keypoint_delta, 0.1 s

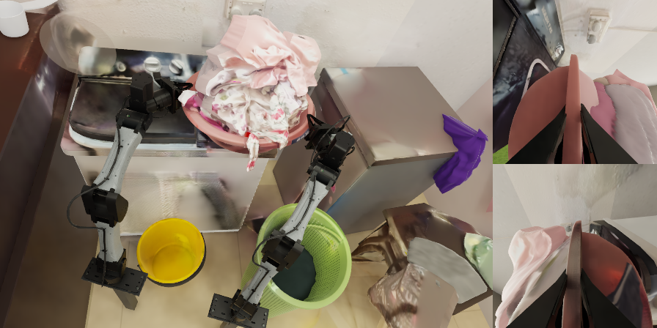R 342 708 722, -29 0 96, -8 100 -3, 15. L -67 715 802, 71 7 70, -1 -99 11, 16. Camera 1707, 14 80 58, 98 -18 0

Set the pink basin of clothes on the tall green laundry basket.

R496479496497494497502465502 L500479494499495498499464506
